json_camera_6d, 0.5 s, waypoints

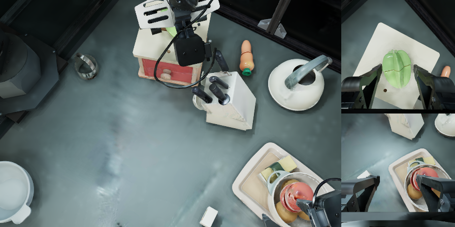R 196 171 553, -30 -34 89, 94 -28 21, 63. L 9 -192 678, -2 7 100, 96 -27 4, 59. Camera 704, 0 -34 -94
{"right": {"position": [0.196, 0.171, 0.553], "rotation": [-0.181, -0.898, -0.401, 0.935, -0.283, 0.212], "gripper": 0.063}, "left": {"position": [0.009, -0.192, 0.678], "rotation": [-0.268, -0.961, 0.061, 0.963, -0.267, 0.038], "gripper": 0.059}}

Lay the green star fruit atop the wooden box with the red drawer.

{"right": {"position": [0.195, 0.171, 0.553], "rotation": [-0.181, -0.898, -0.402, 0.935, -0.284, 0.213], "gripper": 0.063}, "left": {"position": [0.008, -0.195, 0.656], "rotation": [-0.272, -0.960, 0.060, 0.962, -0.270, 0.041], "gripper": 0.063}}
